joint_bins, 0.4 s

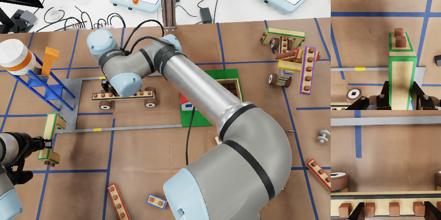R joints 123 -38 55 -108 -91 32, 610 181 65, 1 0 -100, 2 -100 0, 77. L joints -58 -63 -143 -46 81 209, 380 406 172, 34 4 -94, -3 100 3, 31. Camera 192 -19 828, 41 5 -91, 0 -100 -5

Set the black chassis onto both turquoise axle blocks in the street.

127 128 129 126 130 127 108 122 124 133 128 130 123 1
